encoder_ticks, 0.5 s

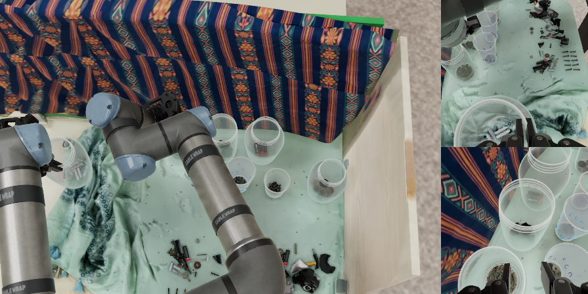R joints 119 -58 73 -103 -121 92, 617 107 198, 23 -47 -85, -89 -45 1, 36. L joints 107 -87 85 -78 -120 110, 447 358 364, 0 -52 -85, -100 0 0, 7. Camera 72 -32 1459, 38 3 -92, 8 -100 0
3397,1389,2874,875,668,3093,36,3267,1055,3015,1166,683,3296,7

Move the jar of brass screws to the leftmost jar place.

3397,1385,2870,880,669,3092,36,3267,1055,3015,1166,683,3296,0
